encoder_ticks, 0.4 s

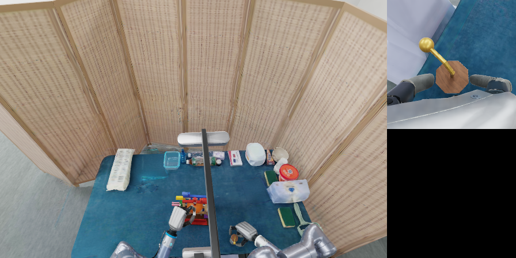R joints 19 -76 -11 -95 -97 60 -1, 209 -215 39, -29 60 -74, 90 44 1, 50, tips -14 92 127, -23 138 135, -28 81 85, -45 83 78, -63 85 72. L joints -31 -119 5 -75 94 103 19, 303 3 193, 29 -90 -33, 66 -5 75, 13, tips -6 95 114, 14 114 144, 16 84 79, 34 90 74, 51 88 66. Camera -97 30 1247, 69 -3 -72, -4 -100 0
2267,1188,1920,967,947,2726,2041,50,-14,92,127,-23,138,135,-28,81,85,-45,83,78,-63,85,72,1691,692,2100,1199,3123,3219,2259,13,-6,95,114,14,114,144,16,84,79,34,90,74,51,88,66

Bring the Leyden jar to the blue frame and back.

2271,1203,1919,962,942,2727,2053,57,-14,93,126,-23,137,135,-28,81,85,-45,83,78,-63,85,73,1694,700,2106,1171,3124,3220,2277,0,-6,95,114,14,113,144,16,84,79,34,90,74,51,88,66
